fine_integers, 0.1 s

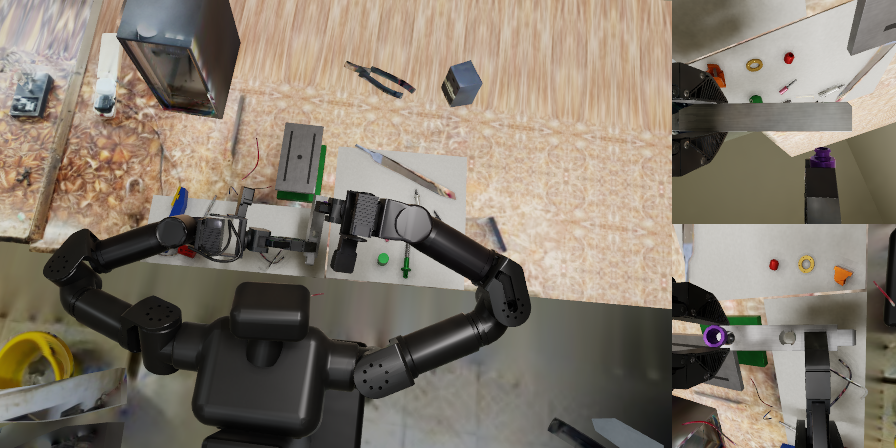R 373 -75 210, 33 37 -87, -5 93 37, 23. L 289 -41 128, 8 -93 -36, -32 -37 88, 26. Camera -20 -146 1445, 28 3 -96, 13 -99 0
37256,-7514,20996,202,27510,5437,2331,28941,-4127,12814,19319,-2592,2925,2599

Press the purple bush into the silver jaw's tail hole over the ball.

37075,-7345,20697,160,27554,5460,0,29051,-4164,12740,19328,-2581,2941,0
